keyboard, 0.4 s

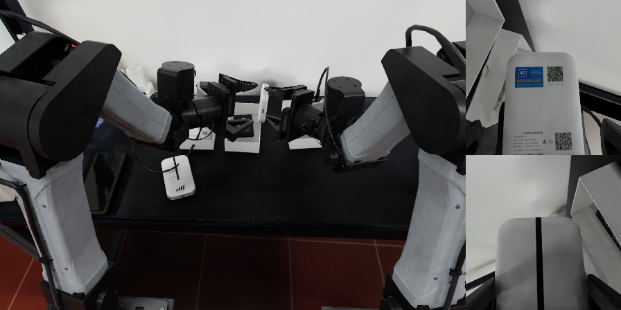R 67 460 518, -70 18 69, -11 93 -36, 62. L 22 452 509, 82 28 50, 11 -93 35, 83. Camera 563, -2 78 63, 100 3 0

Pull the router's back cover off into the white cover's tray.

R> f1 x41 L> d11 f1 w2 j1 x1
